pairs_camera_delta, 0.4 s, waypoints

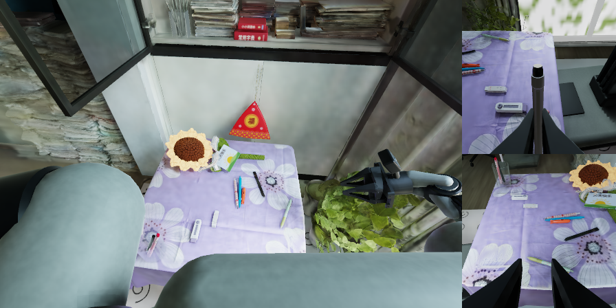R 312 91 561, -91 16 37, 15 -71 69, 26. L -232 164 526, 91 37 21, -13 71 -69, 7. Base. Camera 692, 0 -70 -72

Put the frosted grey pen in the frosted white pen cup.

R: position x=+0 y=+0 z=+0 | L: position x=+1 y=+31 z=+28 rotation rx=-0.6 ry=+0.1 rz=-0.2 grip=-7 | base forward=+0 left=+0 turn_left=+0.0
